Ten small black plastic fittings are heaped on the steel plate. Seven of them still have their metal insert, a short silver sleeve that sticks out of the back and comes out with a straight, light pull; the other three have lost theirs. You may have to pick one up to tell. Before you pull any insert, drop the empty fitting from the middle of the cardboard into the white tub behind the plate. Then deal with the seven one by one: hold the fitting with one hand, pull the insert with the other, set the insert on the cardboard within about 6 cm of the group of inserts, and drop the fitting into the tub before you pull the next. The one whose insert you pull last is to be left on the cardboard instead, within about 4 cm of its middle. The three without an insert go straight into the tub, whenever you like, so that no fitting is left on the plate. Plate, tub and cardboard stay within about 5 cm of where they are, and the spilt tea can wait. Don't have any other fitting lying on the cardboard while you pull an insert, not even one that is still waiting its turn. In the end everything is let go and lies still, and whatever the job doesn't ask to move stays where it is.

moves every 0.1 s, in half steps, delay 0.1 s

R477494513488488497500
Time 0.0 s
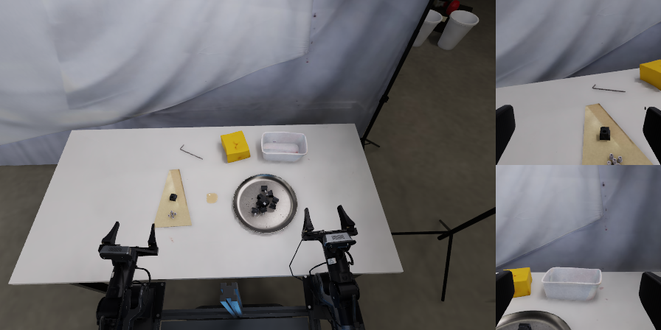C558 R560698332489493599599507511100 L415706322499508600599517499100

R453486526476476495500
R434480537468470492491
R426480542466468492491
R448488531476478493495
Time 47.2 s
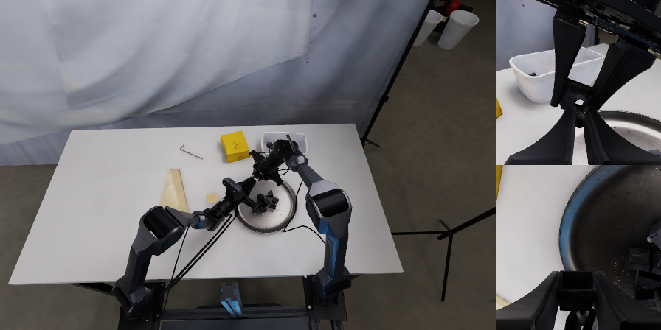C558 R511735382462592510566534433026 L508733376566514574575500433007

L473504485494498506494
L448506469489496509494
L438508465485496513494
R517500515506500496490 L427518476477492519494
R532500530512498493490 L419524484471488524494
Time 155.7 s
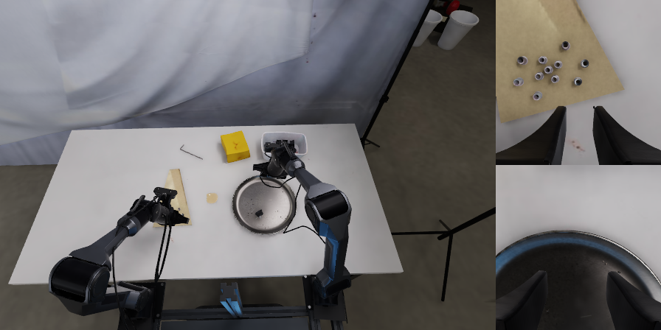C558 R525741385491597523599511494047 L432742341507596527597500477020

R481512439489472489500 L489458485534496492500
R475512435489468489500 L489462489532496492500
R474512427489464489500 L490462491532496492500
R472514416487458487500 L492468496526498493500
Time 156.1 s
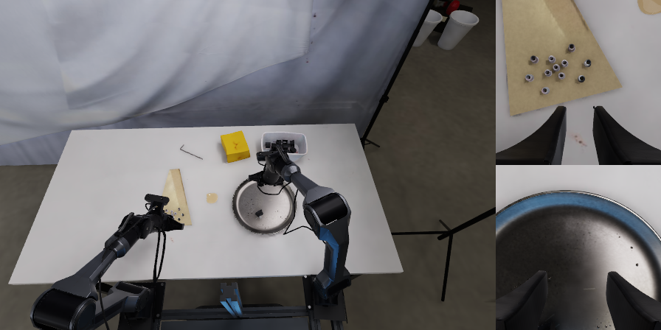C558 R521743376492598516599506510047 L430737337510590543598500479020

R471514414485456487500 L498478500518500497500
R481510439489468489500 L500486506510500499500
R485510445490472491500 L502488506508500498500
R485510449490474491500 L502490506506500498500
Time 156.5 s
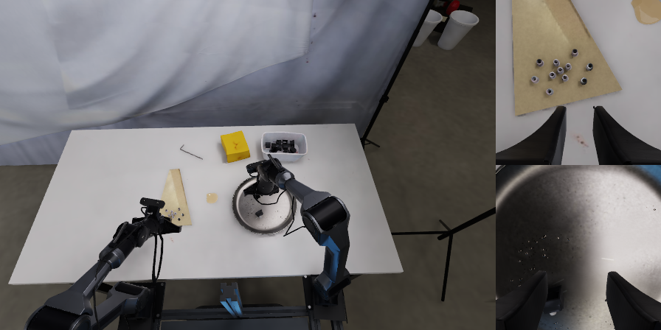C558 R516744365495599509595502531047 L429735336510586549598499480020

R488508455492478492500 L502490506506500498500
R490508457492478494500 L502492506
R494508462492482494500 L502494504
R496506466494484494500 L502496502
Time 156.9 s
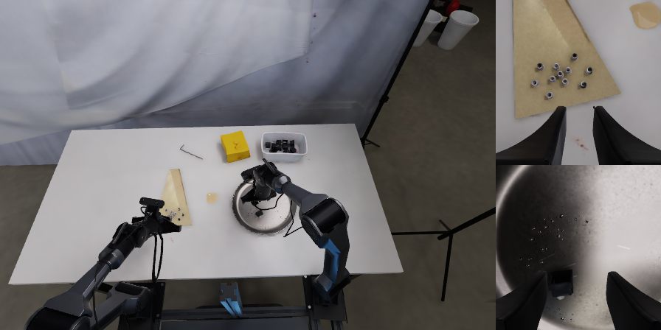C558 R514745359497600505591501541047 L429734337511585551598499480020

R496506470494486494500
R496506472494488496500
R497506474494488496500
R497506474494488496500
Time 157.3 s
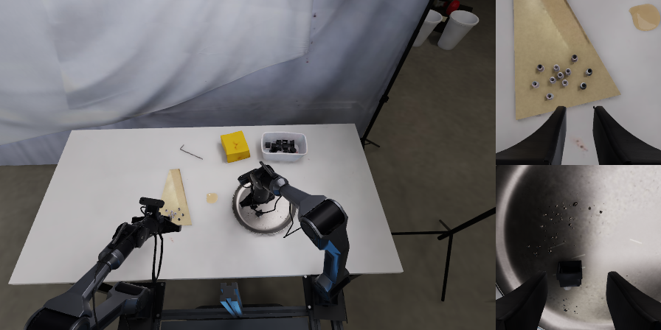C558 R512745356498600503588500547047 L429734337511585551598499480020

R498506472494488496500
R499504478496490496500
R501504482496494496500
R503504486
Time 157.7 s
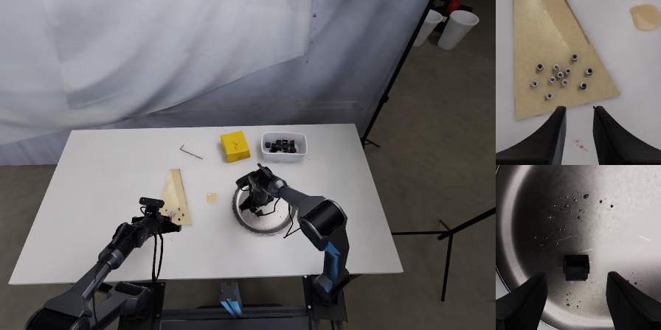C558 R511746354499600502585500552047 L429734337511585551598499480020

R505502488
R505502490
R505504490
R502504492
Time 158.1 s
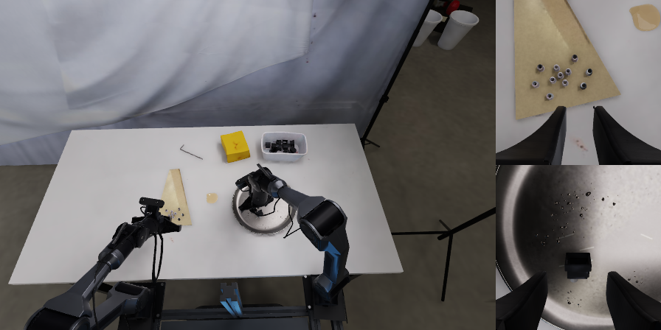C558 R512746353499600501585500552047 L429734337511585551598499480020

R502502496
hold
hold
hold
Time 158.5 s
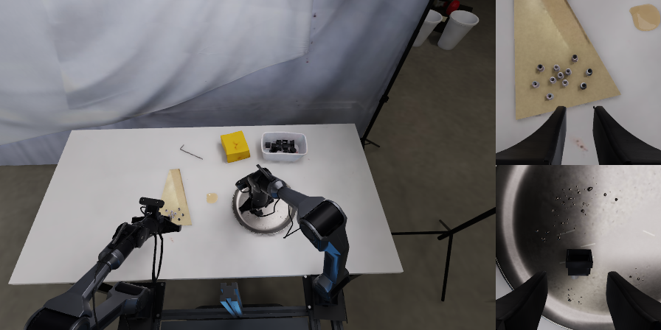C558 R512746352500600501585499553047 L429734337511585551598499480020

hold
R500524500 L518496503508508498500
R502548502 L538492506518516495500
R502564504 L556490509524522493500
R498572508 L564492509524526491500
R495558510 L568492510524526491500
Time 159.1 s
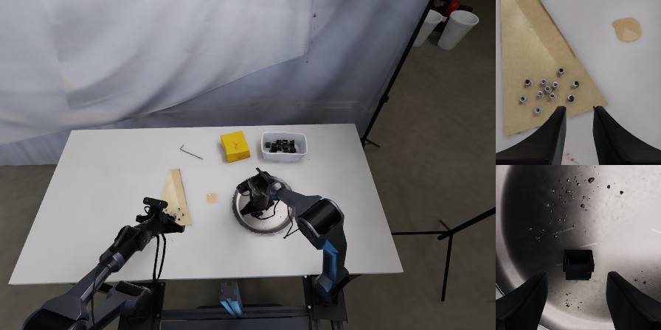C558 R513752351502600499585499553047 L435732339517580558596499473020

R495544510 L570492508524526491500
R496526508 L574494508523526489500
R496514508 L574496508521524489500
R498510506 L572498508519524489500
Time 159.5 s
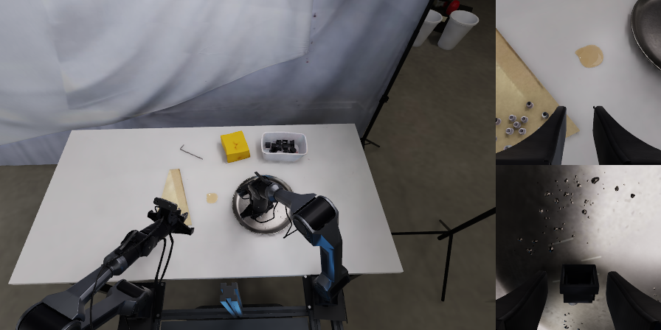C558 R513758351501600499585499553047 L446729341530569566591499459020

R498508506 L570500508519522489500
R498508506 L566502506517520491500
R498506506 L564502505515520491500
R498506506500498502460 L560502503513518491500
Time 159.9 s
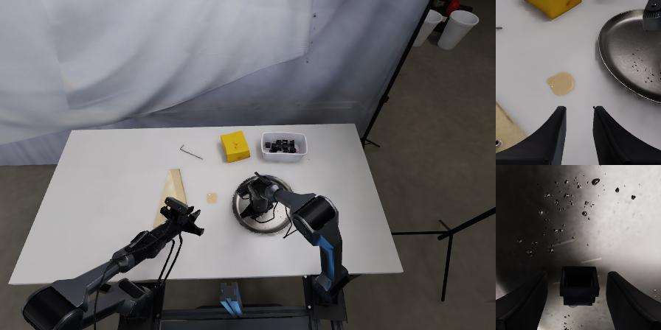C558 R512759351501600500585499553047 L457727343542559569586499449020

R500504504500498500460 L558502503511516491500
R500502502500500500467 L554500503510514493500
R500500502500502500475 L552500503510514493500
R498470502500504502475 L548496505510512493500
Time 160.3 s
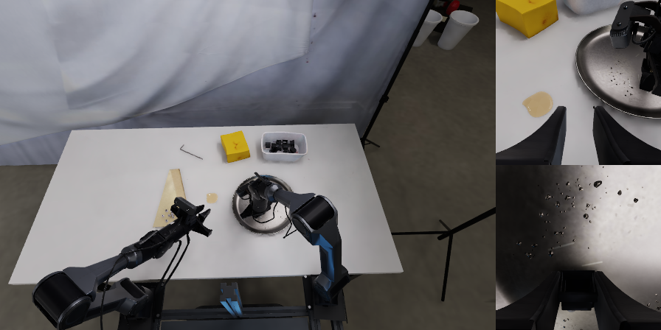C558 R512759352501600500584499554026 L466727344550553569581499442020

R498440502500506504475 L544496506510510493500
R498434502500506504490 L534498506508508494500
R492432502497520510490 L532498506508508494500
R486440499493532518490 L534498506508506494500
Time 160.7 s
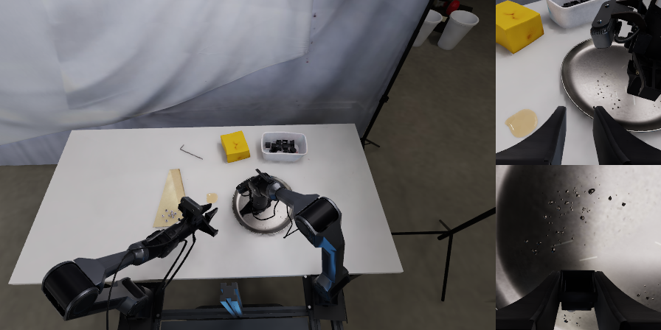C558 R512753353499600501585500553026 L472726345556547568578498438020

R480446497491542524490 L538496504508508494500
R478450499489546525490 L540496504510508495500
R476454499489546525490 L536496506508506492500
R476454499487546527490 L534498506508506492500
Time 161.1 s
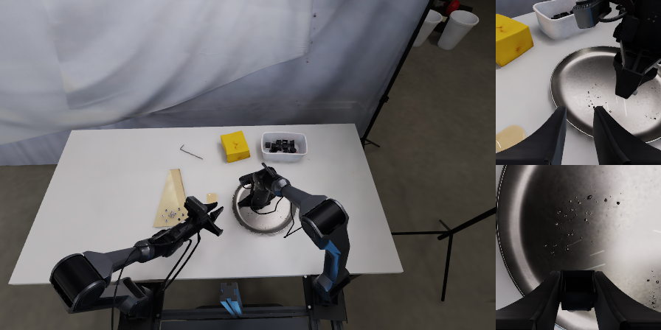C558 R509746353488599498593512534026 L477725345560542568575499434020

R476452499485546527490 L532498506508506494500
R474450499485546527490 L530498506508506494500
R474450499483544527490 L528498503506504494500
R472450499483544527490 L528500503506504494500
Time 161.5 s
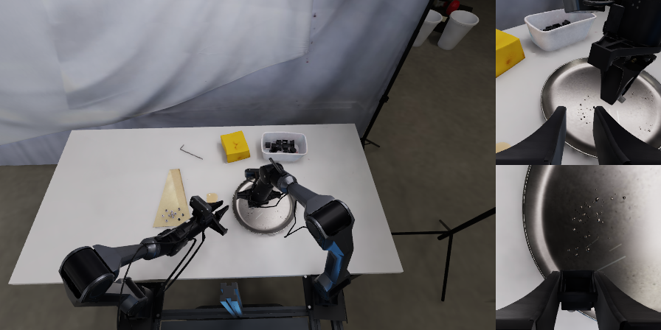C558 R506741354474597496596526509026 L482724346563537568573499432020

R472450499480544529490 L526500503506504496500
R472448499480542529490 L524500503506504496500
R474450499481538527490 L520500503506504496500
R478456497481532523490 L518502503506502496500
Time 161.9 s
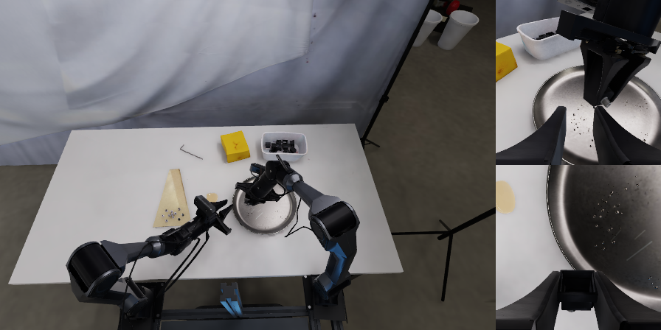C558 R502735355460592495591539483026 L486723347566533567572499430020

R480460497483528521490 L516502503
R486468495489518515490 L512502501
R486470495491514514490 L510502501502502498500
R488472495489514511490 L510504501
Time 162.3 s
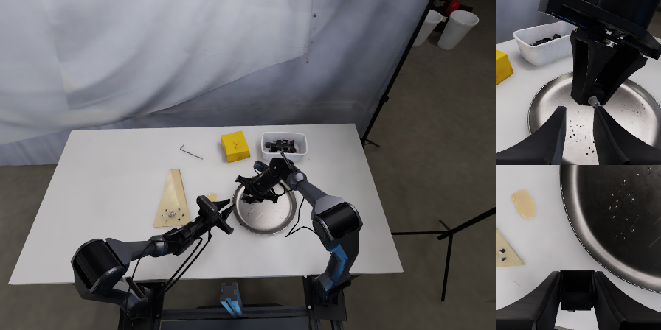C558 R500732355451587495583545467026 L488722347567531567571499430020

R488472493489514511490 L512504501502502498500
R492476494468550508490 L514502501504502498500
R494480494446584503490 L518502501504502496500
R496484492452572501490 L514502501
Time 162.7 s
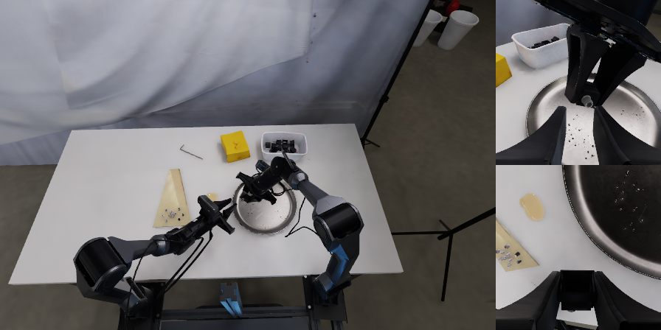C558 R498730356448585496575544450026 L489722347568529567570499429020

R496486492470542502490 L508504500
R496486492488512503490 L504504500
R496486492496502504490 L504506500
R496486492 L502506500
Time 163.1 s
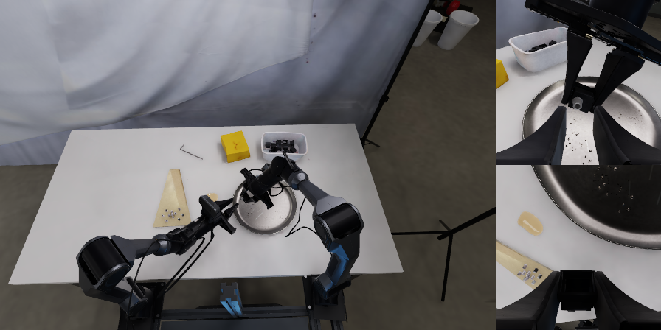C558 R498730356447585496559534427026 L490722348569528567570499429020

R496486492 L502506500
R496488494 L502504500
R498492496
R498496500
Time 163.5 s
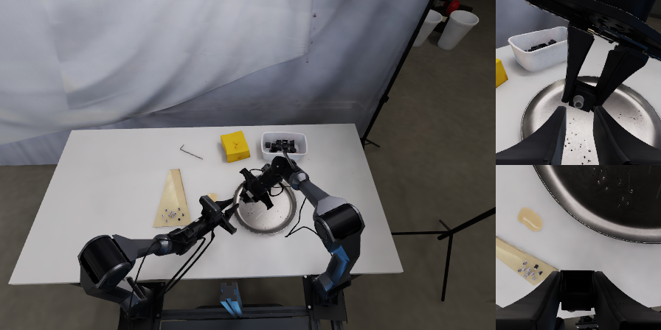C558 R498728355446584495559533426025 L491722348569528567570499429020

hold
hold
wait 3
L508506508
L517510517
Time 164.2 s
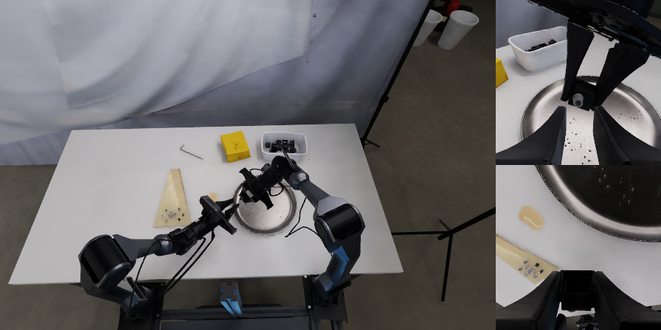C558 R498728355446584495559534426026 L491723348569528567570499429020

L521512521500498500500
L521510521
L519508521
L519506519
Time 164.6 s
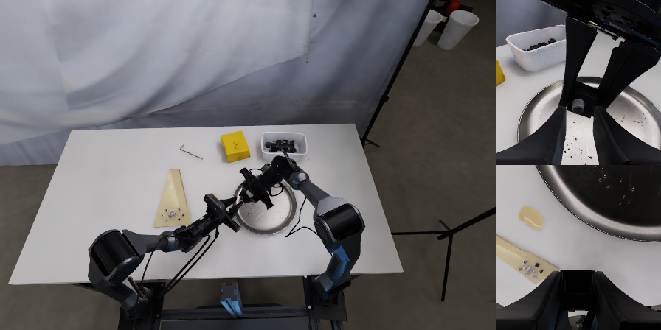C558 R498728355446584495559534426026 L494725351568528567571499429020

L513504513
L506502506
hold
hold
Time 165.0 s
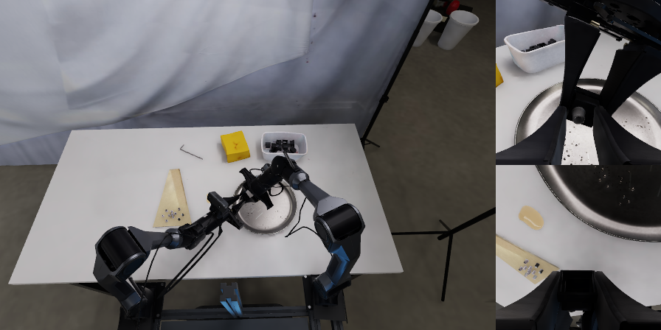C558 R498728355446584495559534426026 L496726353568528568571499429020

hold
L500498502500500500479
L500498502500500500479
L500498502500500500492
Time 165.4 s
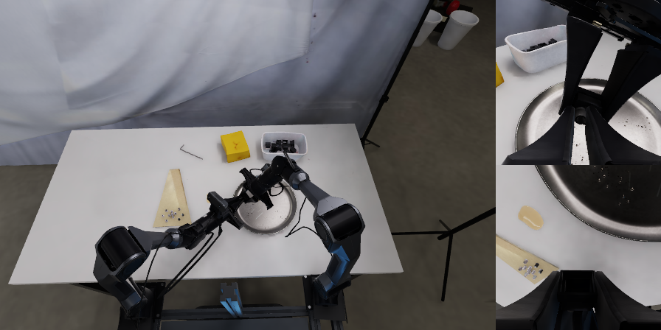C558 R498728355446584495559533426026 L496726353568528568571499429008

L502498500500500500494
L496498496500500500494
L492496492500500500494
L491496489
L487494485
L483494481
L481494481
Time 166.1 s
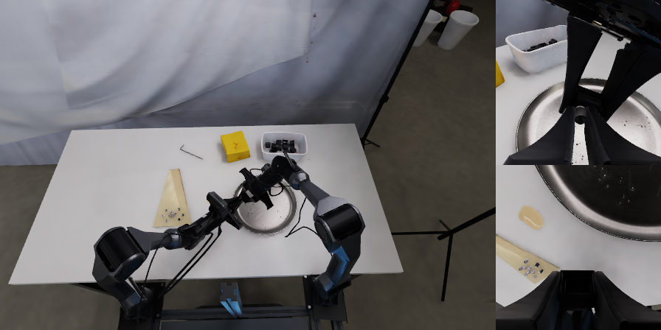C558 R498728355446584495559533426026 L495725352568528568571499429007

L487494485
L490494491
L494496494
L494496494
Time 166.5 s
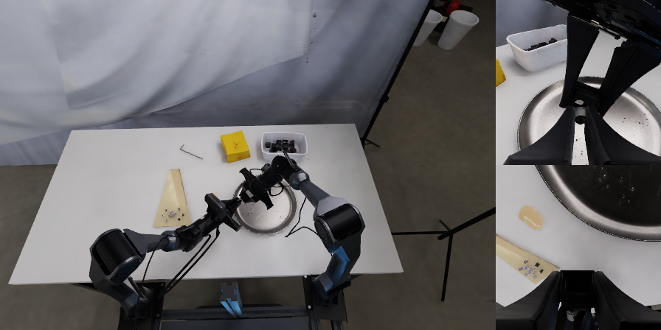C558 R498728355446584495559533426026 L494725351568528568571499429007

L494496494
L494496494
L494498496
L496500498
hold
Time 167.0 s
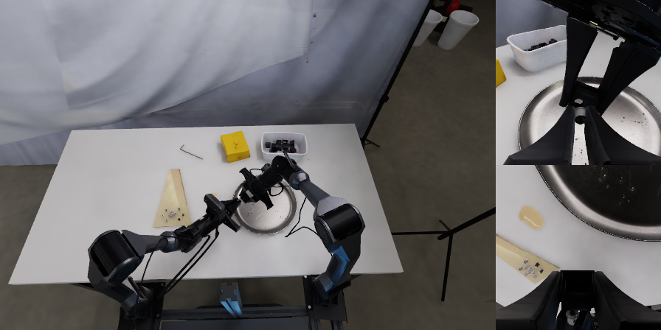C558 R498728355446584495559533426026 L493725350568528568571499429007

hold
hold
L470504492494496506494
L441506483487492511493
L435510482485490513494
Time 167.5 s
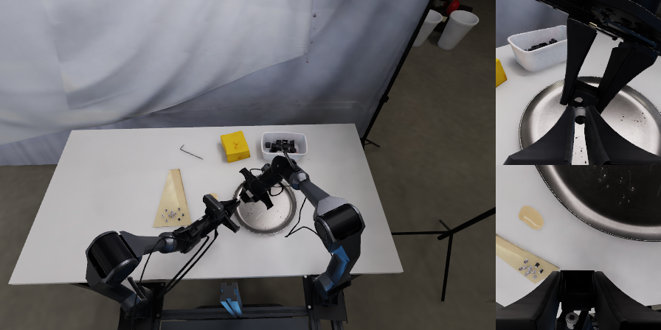C558 R498728355446584495559533426026 L492724349568529568571499430007

L426526498479486519494
L421538512473482523493
L437536515477484521494
L435538515473484521493
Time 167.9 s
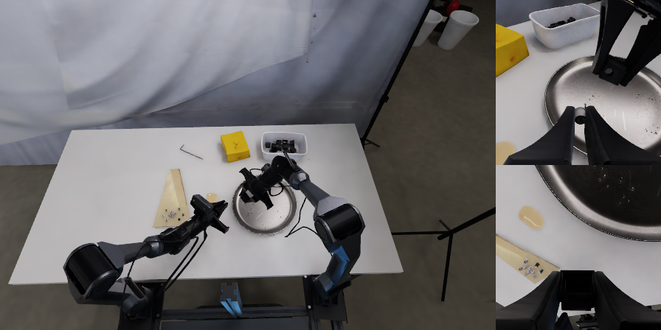C558 R498728355446584495559533426026 L480726348559541569576499435007

L429538516471482522494
L443526515475484517493
L441526517473484519494
L435528519471482518493
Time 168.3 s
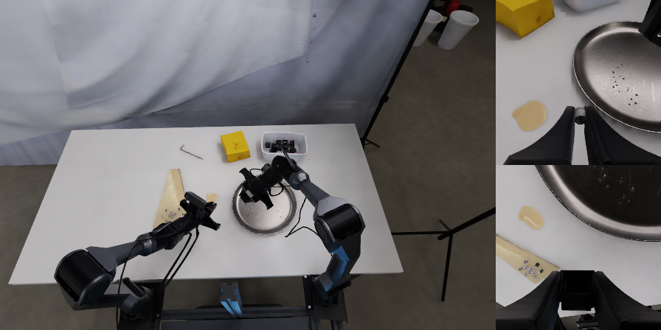C558 R498728355446584495559533426026 L470732350548557567582499443007

L423532522465478522493
L417534522461476522494
L417534520459476522493
L419536518459476520493
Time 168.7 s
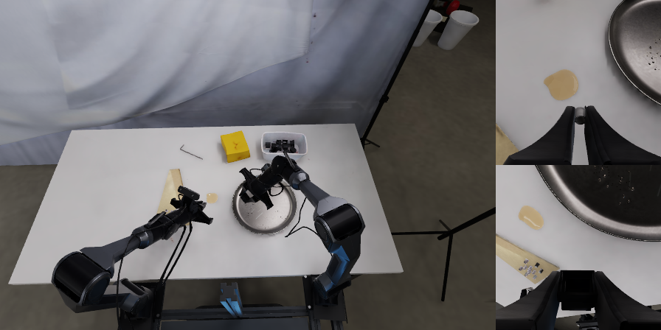C558 R498728355446584495559533426026 L458736353533572561588499453007

L423540514455478518493
L423542512453476518494
L423542512453478518494
L423542512451478517494
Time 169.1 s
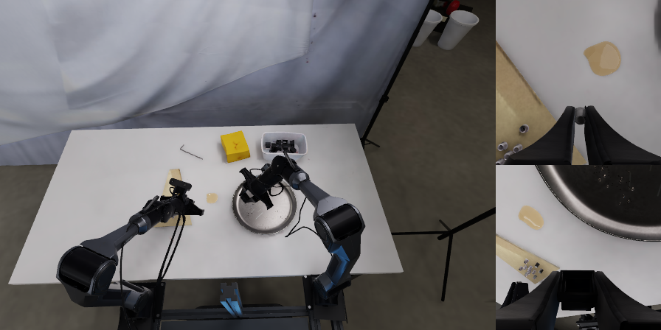C558 R498728355446584495559533426026 L447740356519586546594498465007

R486500503510490497490 L423540510451478517494
R470500506522478495490 L421540508451476515494
R455500510530468494490 L422540506451476513494
R451502513534464492490 L422540506449476513494
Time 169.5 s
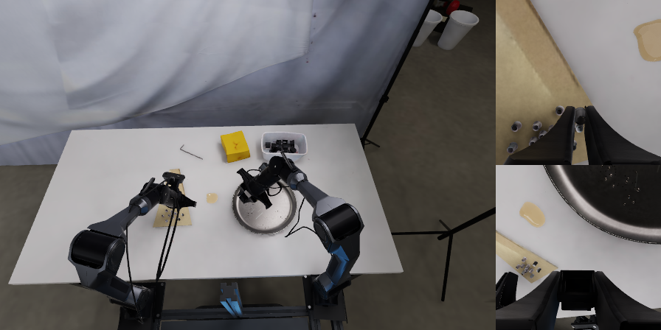C558 R495728355447585496564536432026 L436745358508596526597498477007

R449502515536464492490 L434552504457480510494
R449502517538464492490 L446564501464484508494
R449502517538464494490 L464566496476490507494
R449502519538464494490 L478560495486494505494
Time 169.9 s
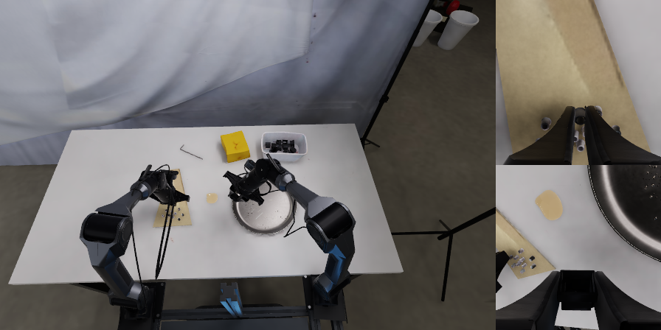C558 R487728356451587501577544455026 L427753360503600507599498487007

R447502519538466494490 L486538495492498504493
R445500519538466494490 L488522497
R443500519538464494490 L488514495
R443500519538464494490 L488512495
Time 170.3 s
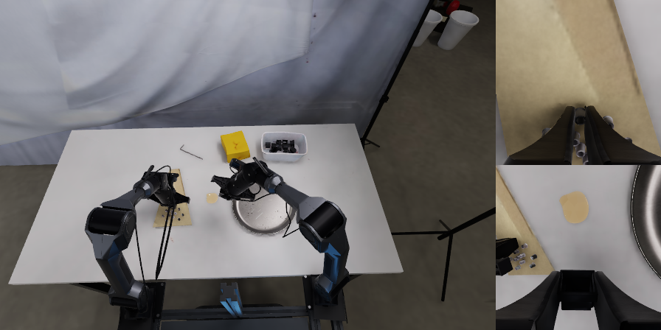C558 R479729358453588508585548480026 L426757360502600504599499488007

R443502519540464494490 L488512495496498502514
R443504519540464494490 L490510495496498502508
R441504521540464494490 L492478494500498502506
R439506521538464496490 L493448490
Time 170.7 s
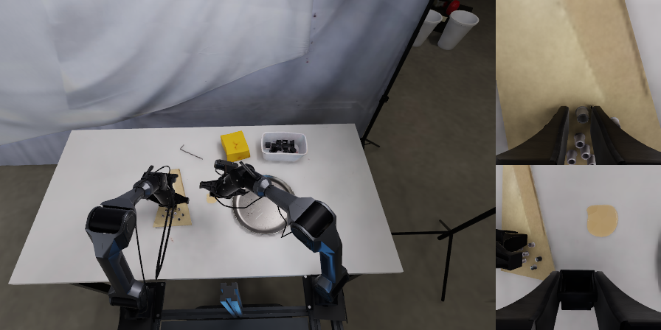C558 R470730359453587516588546507026 L425758360501600502599499489016

R443506519534468496490 L484432469510496501508
R449504517532472498490 L475426451520492499508
R453504516530474498490 L469432440526490497500
R451504517530474498490 L467438440532488498507
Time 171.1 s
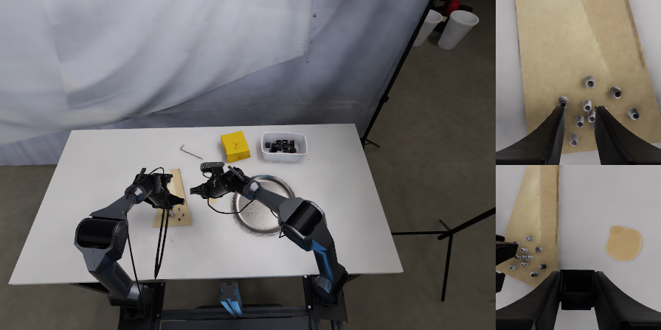C558 R461732361452585521586541530026 L422750354501600508600500491023

R447506517532472498490 L467438444538488496506
R453504516528476498490 L472446456534488498500
R449508515530472498490 L472446458538488498511
R441512519534470496490 L472444454544488498511
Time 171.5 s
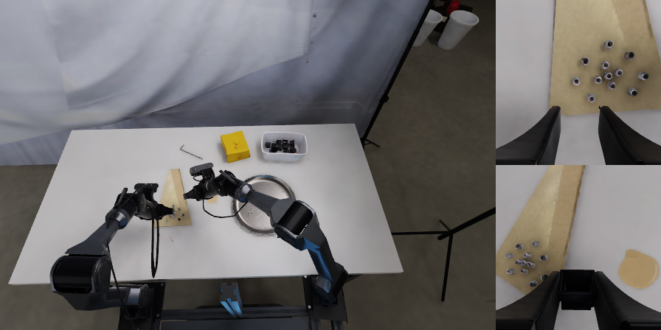C558 R454734363451583526581534547026 L417741344501597525600500497031

R455508516526476497490 L480458469534490500506
R453508514528476498490 L483462473532492500500
R449510513530474500490 L483460473534490500500
R443510517532472500490 L483462473534490500500
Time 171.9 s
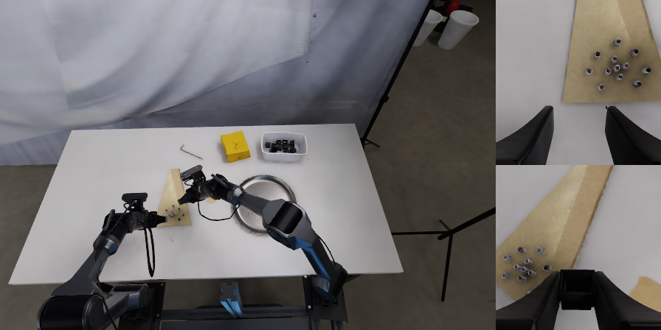C558 R447737364449581529574524562026 L413735338498591542600500503039

R443512517532474500490 L487468479530492500500
R459504512522482499490 L492478492520496499500
R463502510522484501490 L498484500512498499500
R465500510520484501490 L502488504508500498500
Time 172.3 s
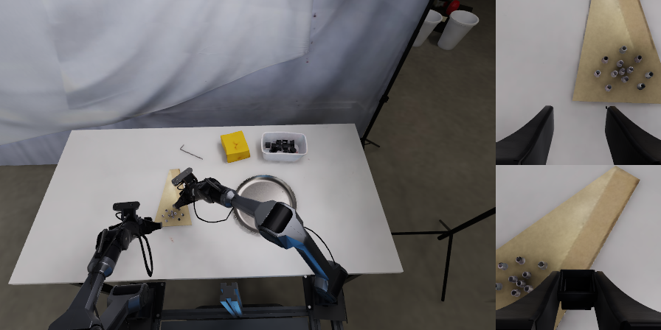C558 R440741366446578533566514574026 L410732334496585553600500507039

R471498510518486501490 L504490504506500498500
R474498509516488501490 L504490504
R474498509516490501490 L504490504
R474496509516490503490 L502492504
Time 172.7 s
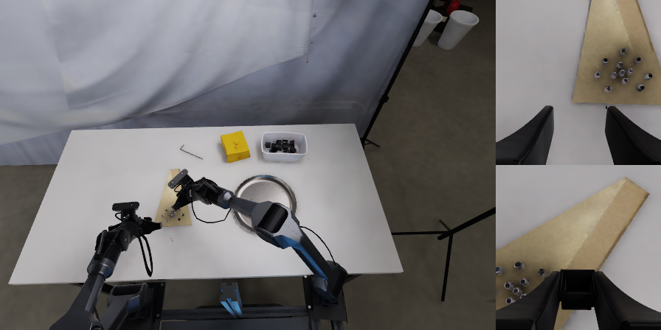C558 R436743367445576534561508579026 L410731334496584554600500507039

R478496507512492503490 L502496502
R480494507512492503490
R480494507512492503490
R476494507514490503490
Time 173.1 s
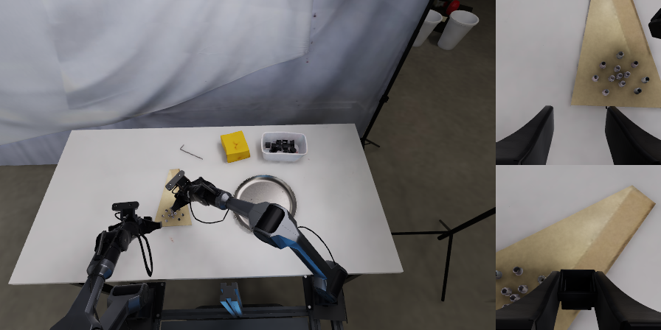C558 R434744367444575535557504582026 L411730334497583556600499507039

R480494505512492503490
R486492505508494502490
R490490503506498504490
R492490504506498504490
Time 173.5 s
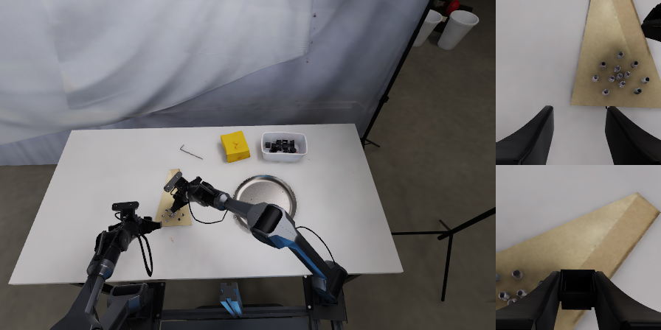C558 R432744368443574536554501584026 L411730334497583556600499507039

R492490504
R494490504
R496494502
R498496502
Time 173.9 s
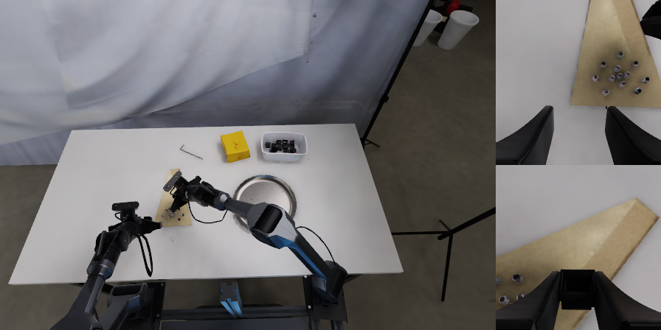C558 R431744368442572537554501584026 L411730334497583556600499507039

R498496500
hold
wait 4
R490516507
R479532513
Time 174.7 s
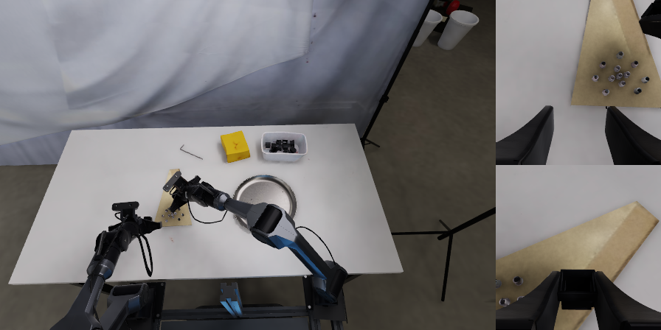C558 R431743368441572537554500584026 L411730334497583556600499507039

R471544518
R469552520
R475546517
R481540511
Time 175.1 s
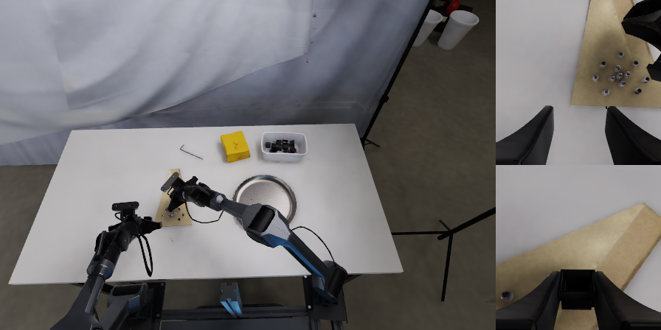C558 R426750371440571538554500584026 L411730334497583556600499507039

R490534505
R494530504
R498520502
R500512500
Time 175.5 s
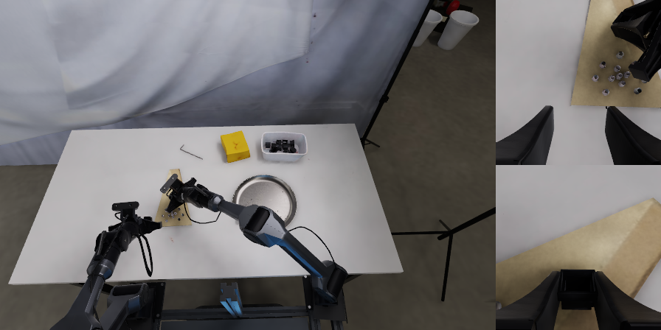C558 R424755372441571538554500584026 L411730334497583556600499507039

R500504500
hold
hold
hold
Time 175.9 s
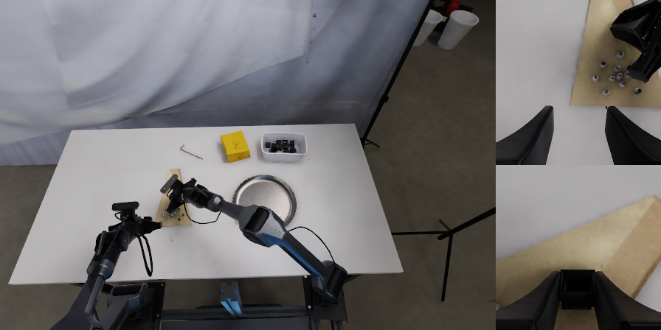C558 R424755372441571538554500584026 L411730334497583556600499507039

R502504500498500498517
R502506498498500498517
R502506498498500498514
hold
